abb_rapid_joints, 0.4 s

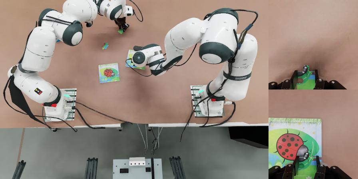R joints 74 24 -9 -131 -44 153 119, 258 -64 22, 37 -8 -93, -21 -98 0, 39. L joints -38 52 1 -80 -1 132 3, 573 77 11, 0 0 -100, -65 -76 0, 39. Camera -300 -1 1165, 30 0 -96, -3 -100 -1
T_ROB_R: MoveAbsJ [74.3,24.3,-8.6,-131.3,-44.4,153.1,118.8], vmax, fine, tool0;
T_ROB_R: g_MoveTo 38.9;
T_ROB_L: MoveAbsJ [-38.0,52.1,0.8,-80.0,-0.9,131.7,2.5], vmax, fine, tool0;
T_ROB_L: g_MoveTo 38.7;

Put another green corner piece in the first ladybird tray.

T_ROB_R: MoveAbsJ [74.3,24.2,-8.6,-131.4,-44.5,153.1,118.8], vmax, fine, tool0;
T_ROB_R: g_MoveTo 28.8;
T_ROB_L: MoveAbsJ [-40.6,41.0,1.9,-95.6,-0.7,137.0,-4.5], vmax, fine, tool0;
T_ROB_L: g_MoveTo 28.3;
